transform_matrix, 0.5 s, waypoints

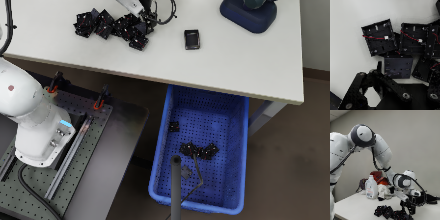R 494 -173 42, -13 8 -99, 44 90 2, 79. Camera -152 -481 831, 37 12 -92, 30 -95 0
matrix: -0.886 0.445 -0.131 0.494 0.437 0.896 0.085 -0.173 0.155 0.018 -0.988 0.042; gripper: 0.079

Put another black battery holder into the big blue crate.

matrix: -0.890 0.438 -0.128 0.499 0.434 0.899 0.060 -0.176 0.141 -0.002 -0.990 0.023; gripper: 0.078
